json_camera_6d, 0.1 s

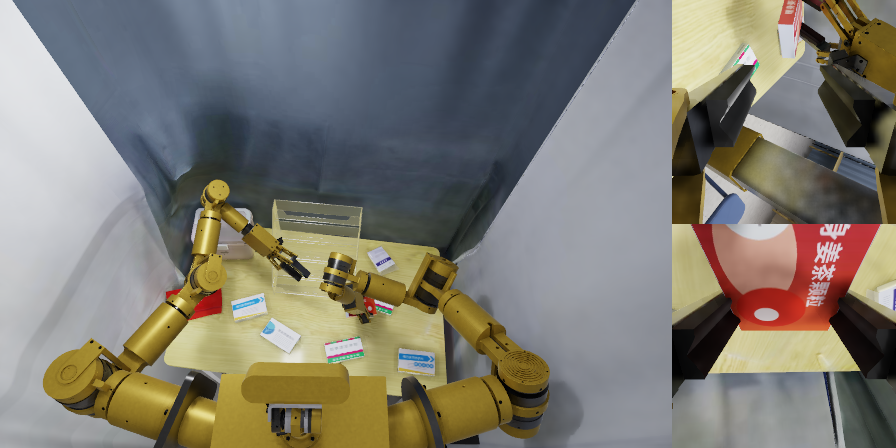R 112 282 1376, 33 30 89, -14 -92 36, 60. L -111 169 1302, 72 65 23, 52 -30 -80, 44. Camera 1466, 2 -52 -86
{"right": {"position": [0.112, 0.282, 1.376], "rotation": [-0.932, 0.248, 0.265, -0.143, -0.922, 0.361], "gripper": 0.060}, "left": {"position": [-0.111, 0.169, 1.302], "rotation": [0.455, -0.699, 0.551, 0.517, -0.296, -0.803], "gripper": 0.044}}

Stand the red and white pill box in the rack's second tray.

{"right": {"position": [0.055, 0.258, 1.360], "rotation": [-0.956, 0.224, 0.189, -0.160, -0.939, 0.304], "gripper": 0.054}, "left": {"position": [-0.111, 0.169, 1.302], "rotation": [0.455, -0.700, 0.551, 0.517, -0.295, -0.803], "gripper": 0.043}}
